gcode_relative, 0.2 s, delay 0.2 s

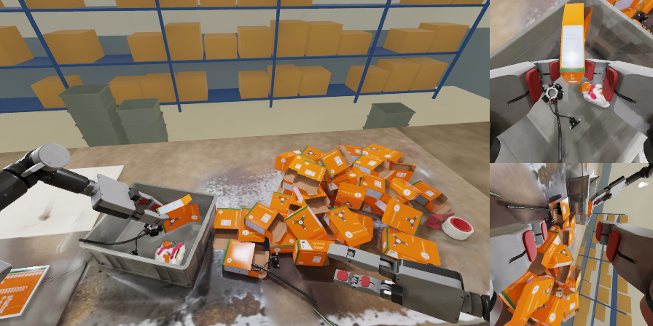R 374 -265 209, 48 79 -37, 20 31 93, 106. L 600 329 156, 30 -48 -83, -85 -53 0, 42. Base. Camera 75 -1 837, 78 0 -63, 0 -100 0

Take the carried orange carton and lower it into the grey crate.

T1 G91 G1 X1.5 Y-0.7 Z-4.3 A0.1 B0.0 C-0.2 S105.5
T2 G91 G1 X-0.8 Y-4.2 Z-17.9 A-0.6 B0.1 C-0.3 S41.1
M100 (base) 0.0 0.0 -0.1
